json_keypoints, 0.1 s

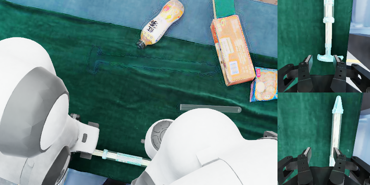R 309 -27 91, 0 0 -100, -100 -6 0, 48. L 275 220 85, 0 1 -100, -100 -4 0, 45. Camera 218 11 1105, 23 6 -97, 24 -97 0
{"right": {"points": [308.4, -26.5, 211.2, 342.5, -24.7, 91.2, 274.5, -29.0, 91.2]}, "left": {"points": [275.3, 219.2, 205.0, 242.7, 218.7, 85.0, 307.7, 221.0, 85.0]}}

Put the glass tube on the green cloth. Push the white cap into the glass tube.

{"right": {"points": [330.6, -36.8, 209.0, 365.2, -34.4, 89.0, 296.3, -39.9, 88.9]}, "left": {"points": [291.1, 232.6, 208.5, 258.1, 231.9, 88.7, 323.1, 234.1, 88.4]}}
